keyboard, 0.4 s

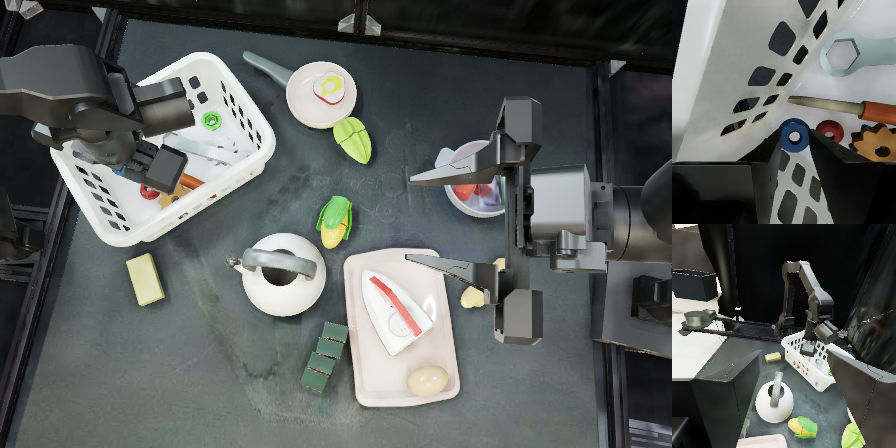R 77 369 107, -97 22 9, 6 -12 99, 60. L -308 648 274, -27 95 14, 90 30 -32, 21. Camera 712, 2 96 27, 100 -2 0

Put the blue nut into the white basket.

R> x1 L> a1 f16 w1 i2 q5 j8 x18
